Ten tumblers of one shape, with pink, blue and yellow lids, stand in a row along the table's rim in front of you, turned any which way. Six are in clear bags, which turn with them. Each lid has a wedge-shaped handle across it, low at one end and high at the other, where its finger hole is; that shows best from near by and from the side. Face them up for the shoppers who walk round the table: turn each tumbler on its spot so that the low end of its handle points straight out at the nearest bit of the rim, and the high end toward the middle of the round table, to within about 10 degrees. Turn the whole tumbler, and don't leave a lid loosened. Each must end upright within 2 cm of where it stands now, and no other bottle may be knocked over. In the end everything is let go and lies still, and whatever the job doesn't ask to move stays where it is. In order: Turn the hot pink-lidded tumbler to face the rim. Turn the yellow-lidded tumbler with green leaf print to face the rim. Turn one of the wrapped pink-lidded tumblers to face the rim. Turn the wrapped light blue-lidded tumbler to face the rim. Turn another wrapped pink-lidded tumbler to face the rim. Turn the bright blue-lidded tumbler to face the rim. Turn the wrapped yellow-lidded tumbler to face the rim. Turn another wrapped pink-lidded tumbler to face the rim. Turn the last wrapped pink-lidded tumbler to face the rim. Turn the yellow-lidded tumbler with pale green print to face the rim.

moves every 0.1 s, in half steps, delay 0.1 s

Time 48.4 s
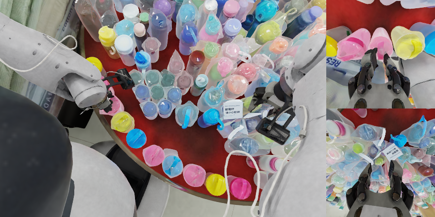C580 R571662277487597477413500549050e545564230 L450702289500600500553500415018e394584311

L500482500497500499537
L500468507501486497530
L496458512502472499510
L491466524502442499500e453496496
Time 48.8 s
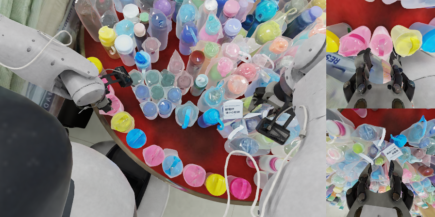C580 R571662277487597477413500549050e545564230 L448696290500600500566500425050e388584310

L487478536501414497500e439518500
L480488540499404498500
L479494539499404498500
L479500539500404500500e468502494
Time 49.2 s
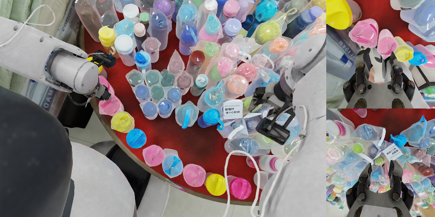C580 R571662277487597477413500549050e545564230 L445693297501600500598499479050e380586310

L473502544501400502500e480484491
L470506551501392502500
L467508553502388503500
L471508541502416503500e501474490
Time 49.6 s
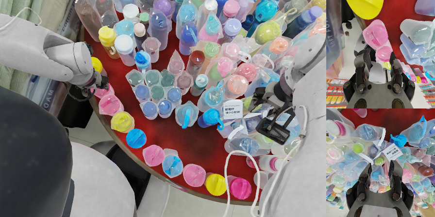C580 R571662277487597477413500549050e545564230 L441694304501600500591499541050e377584308

L481504526501452502500e506478494
L490500515501482502500
L495500508
L498500504
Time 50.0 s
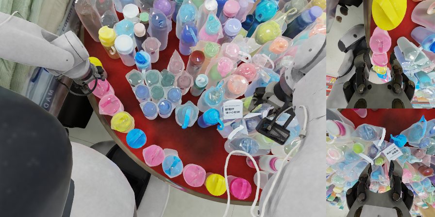C580 R571662277487597477413500549050e545564230 L439695307501600500581499558050e377582308

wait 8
L500514500500500500491
L499528498500500500491
L499536494498500501482
L499536494498500501482
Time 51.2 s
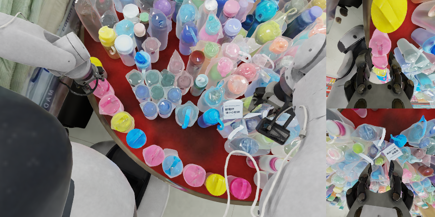C580 R571662277487597477413500549050e545564230 L439699307500600501581500558038e378583308

L501524497500500500482
L501514497500500500482
L501506497500500500484
L501502497500500500487
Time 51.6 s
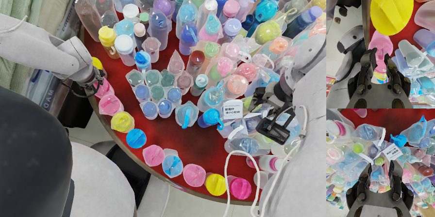C580 R571662277487597477413500549050e545564230 L439702307500600501581499559014e379585309

L498498501500514500489
L497496502500528500494
L498496501497562499494
L503498501499592498494
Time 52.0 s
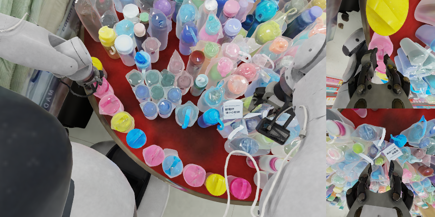C580 R571662277487597477413500549050e545564230 L438701308500600500596500528014e380584309

L504500502500600500490e530468496
L502500499500604500490e556444492
L495498503502610503490
L490498503502610503490
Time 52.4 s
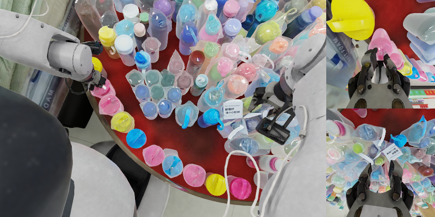C580 R571662277487597477413500549050e545564230 L440702307502600500590498456014e387578308

L492498502502608503490
L493498504502604503490
L495500503501572502490
L495500503501544502490
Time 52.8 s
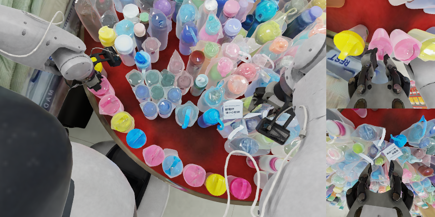C580 R571662277487597477413500549050e545564230 L439702307501600500547499412014e395572306

L498500501501520502490
hold
hold
hold
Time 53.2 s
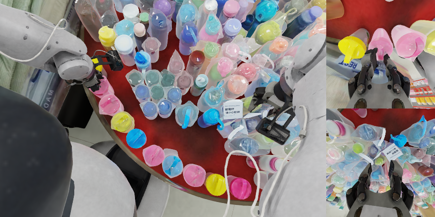C580 R571662277487597477413500549050e545564230 L439702307500600500543500409014e396570305

hold
L500490500500500500537
L500482500500500500537
L496468512501514497530
L489458525500528496510
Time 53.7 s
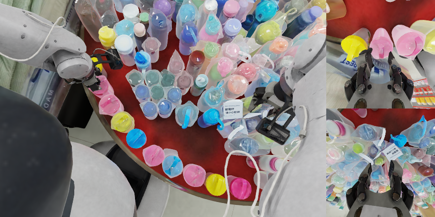C580 R571662277487597477413500549050e545564230 L438697309501600500536500407049e394568303

L471468571502560492500
L458482605502586487500
L458496593504564491500
L471506560501536495500
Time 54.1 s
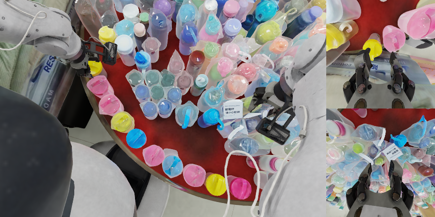C580 R571662277487597477413500549050e545564230 L433693325508600499488500401050e389566302

L487508522499516498500
L492506507
hold
hold
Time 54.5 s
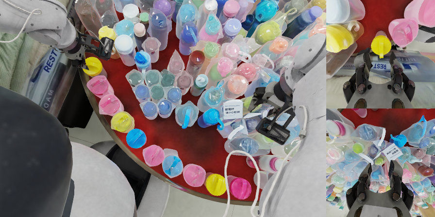C580 R571662277487597477413500549050e545564230 L431694327509600499484500401049e387568303

L498502497
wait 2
L499514498500500500491
L496528498500498500491
L496536498500498500482
L499536498500498500482
L499524498498500501482
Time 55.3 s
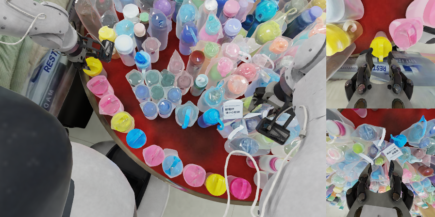C580 R571662277487597477413500549050e545564230 L431700327509600499486500401030e388570304

L502512499497500499482
L504504502499500498484
L503500501500500500487
L502498499500516500489
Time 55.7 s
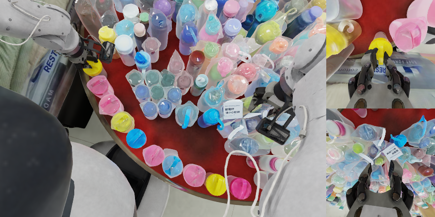C580 R571662277487597477413500549050e545564230 L431702326509600498483499401014e389572305

L502494499500532500494
L503496501500568500494
L502496503502598499494
L502498503502606499490
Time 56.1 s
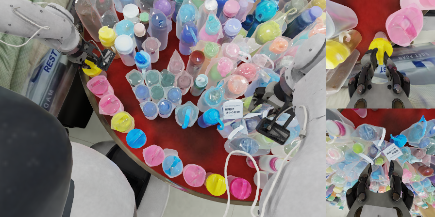C580 R571662277487597477413500549050e545564230 L431701326506600494434500425014e391572305

L503498501500606500490
L503500501500608500490
L503500501500610500490
L501498502500610500490
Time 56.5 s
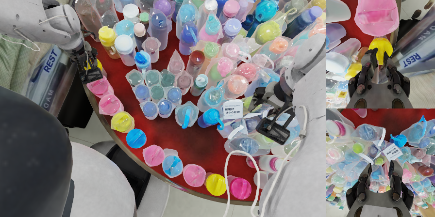C580 R571662277487597477413500549050e545564230 L431701326502600491401501485014e394572305

L497498502499608503490e543490493
L496498505501608502490e543488490
L498498504501608502490
L495498503502608503490
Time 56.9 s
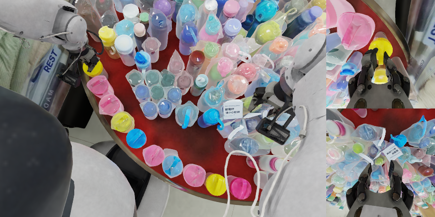C580 R571662277487597477413500549050e545564230 L431701326495600493421501561014e402570304

L496498500501608502490
L497500502501576502490
L497500502501546502490e528492488
L498500501500522500490e518494491
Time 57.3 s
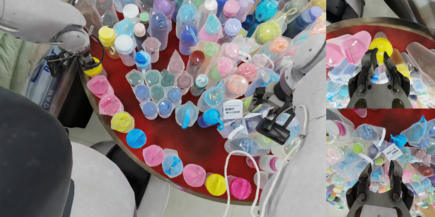C580 R571662277487597477413500549050e545564230 L430702327492600497467501594014e408568302

L498498501501506502490
hold
hold
hold
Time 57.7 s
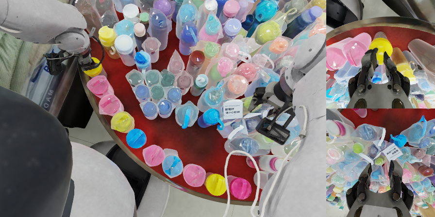C580 R571662277487597477413500549050e545564230 L430701327491600497470500595017e410566300

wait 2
L500488500500500500538
L500476500500500500538
L500446504501500497530
L500422504502500496511
L498398513505500492500
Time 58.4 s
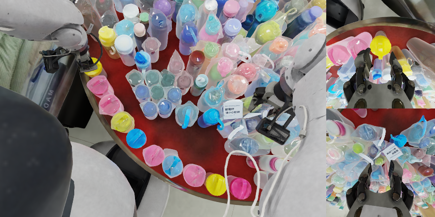C580 R571662277487597477413500549050e545564230 L430692327492600498470500595050e407561296

L496386516504500491500
L493394527504498491500
L492408533504498491500
L491442531503498493500e482478474
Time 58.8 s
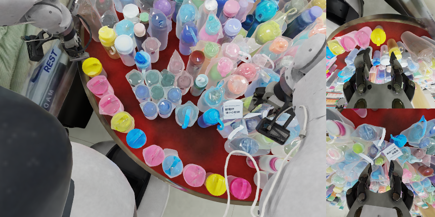C580 R571662277487597477413500549050e545564230 L429670331498600499470500595051e399550288

L493470530504498495500e495490489
L494490518
L498496508
hold
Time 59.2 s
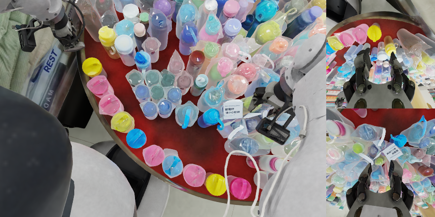C580 R571662277487597477413500549050e545564230 L428668334499600501470499595051e397549286

hold
hold
hold
hold
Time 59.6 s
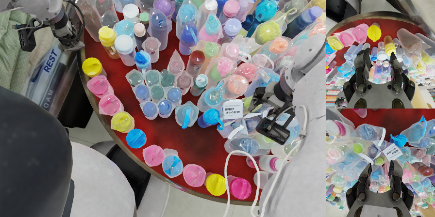C580 R571662277487597477413500549050e545564230 L428667334500600501470499595051e397549286

hold
hold
hold
hold
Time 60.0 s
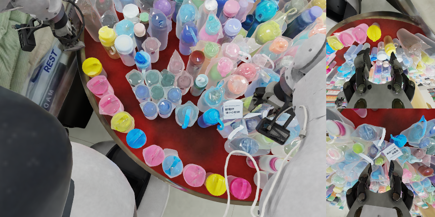C580 R571662277487597477413500549050e545564230 L428667334500600501469499595051e397549286

hold
hold
hold
hold
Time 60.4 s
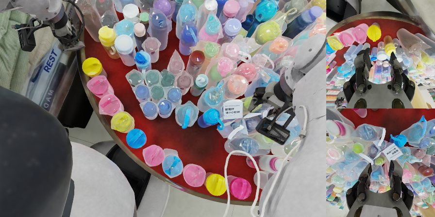C580 R571662277487597477413500549050e545564230 L428667334500600501469499595051e397549286

done
